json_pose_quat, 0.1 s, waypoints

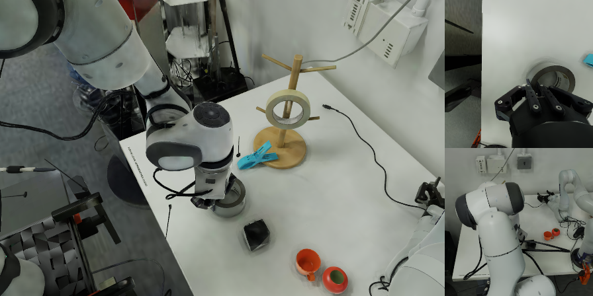R 490 14 35, 0 0 -100, 98 21 0, 14. Camera 288 -407 865, 29 55 -78, 88 -47 0
{"arm": {"position": [0.490, 0.014, 0.035], "rotation": [0.001, 0.628, 0.778, -0.002], "gripper": 0.014}}

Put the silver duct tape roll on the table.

{"arm": {"position": [0.491, 0.014, 0.032], "rotation": [-0.001, 0.627, 0.779, 0.005], "gripper": 0.000}}
